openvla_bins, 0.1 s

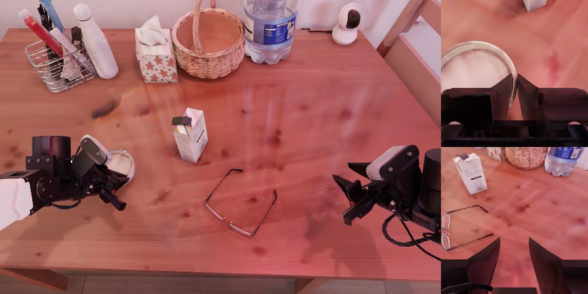R 230 49 597, -44 -26 86, 81 -53 26, 38. L -215 72 724, 46 2 89, 73 57 -38, 6. Camera 713, -3 -52 -85

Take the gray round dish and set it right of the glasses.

127 127 128 127 127 126 110 130 127 124 128 129 129 0
